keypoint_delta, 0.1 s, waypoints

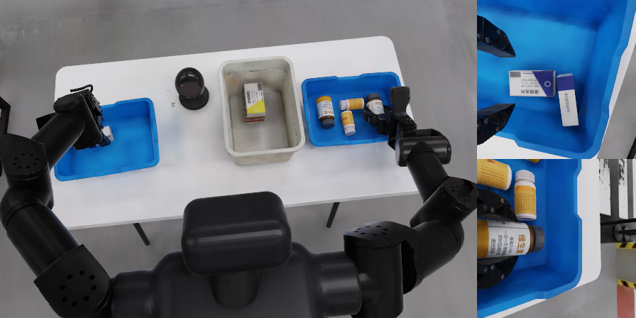R 428 1271 648, -7 71 70, 100 1 9, 50. L -452 1231 560, -4 99 12, -34 -13 93, 69. Camera 1296, -2 94 35, 100 2 0

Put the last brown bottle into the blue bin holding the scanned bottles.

R501499500491500500513500502 L498499501499499497496499505
